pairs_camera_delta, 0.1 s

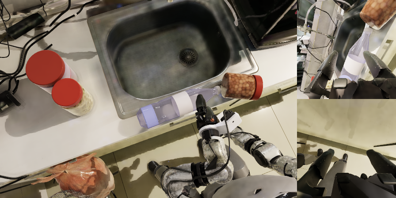R 334 118 1134, -26 -24 93, 83 -54 9, 78. L 179 15 742, 0 -77 64, 52 54 66, 65. Camera 841, 0 -24 -97

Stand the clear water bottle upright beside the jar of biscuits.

R: position x=+0 y=+0 z=+0 | L: position x=+23 y=-10 z=+3 rotation rx=-2.9 ry=-3.9 rz=+3.2 grip=-1
